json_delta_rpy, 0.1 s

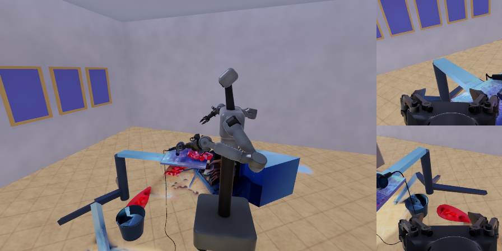R 287 -463 181, 75 30 -59, 35 -94 -2, 89. L 422 291 201, 84 -43 -34, -50 -85 -16, 89. Camera 142 1532 783, 14 -94 -30, -99 -15 0

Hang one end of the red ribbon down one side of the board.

{"left": {"position": {"x": -2.5, "y": -15.9, "z": 0.5}, "rotation": {"roll": 3.5, "pitch": 0.8, "yaw": -5.0}}}
